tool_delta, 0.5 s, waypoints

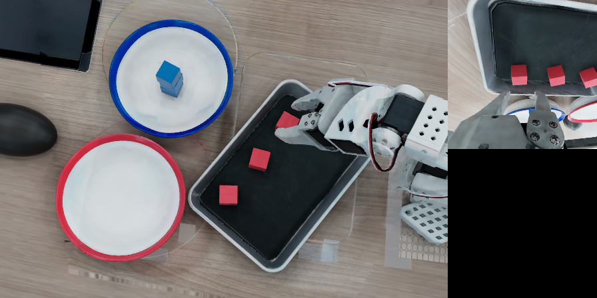R 75 617 156, -47 85 24, -52 -5 -85, 28. Camera 666, 0 98 20, 100 0 0

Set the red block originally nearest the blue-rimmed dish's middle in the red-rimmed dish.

R505501506500500500499
